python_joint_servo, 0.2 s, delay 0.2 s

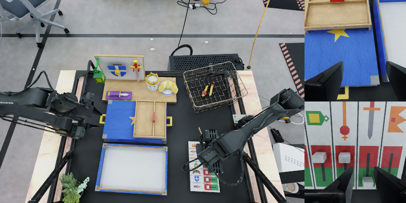R joints 34 87 50 -54 0 35, -129 -261 45, 0 1 -100, 100 -3 0, 24. L joints -5 41 50 -58 -1 -1, -16 251 209, -5 -65 -76, -100 8 0, 50. Camera -248 13 910, 42 0 -91, 0 -100 0
right.servo_j([0.590, 1.510, 0.875, -0.934, 0.005, 0.611])
right.gripper.move(0.024)
left.servo_j([-0.087, 0.717, 0.875, -1.016, -0.019, -0.010])
left.gripper.move(0.050)

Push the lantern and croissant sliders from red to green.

right.servo_j([0.705, 1.762, 1.140, -0.953, -0.007, 0.725])
right.gripper.move(0.026)
left.gripper.move(0.051)
